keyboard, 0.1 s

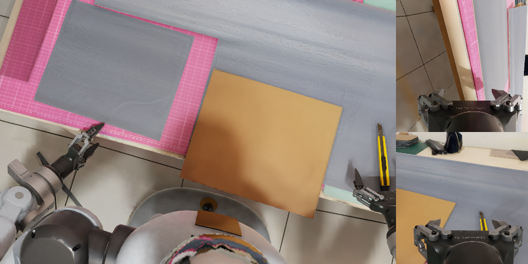R 416 1077 100, -2 59 81, 100 0 2, 102. L -261 1229 204, 53 51 68, 31 -86 41, 97. Camera 1211, 0 99 17, 100 0 0

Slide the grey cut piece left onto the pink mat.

L> a10 r9 s13 x1
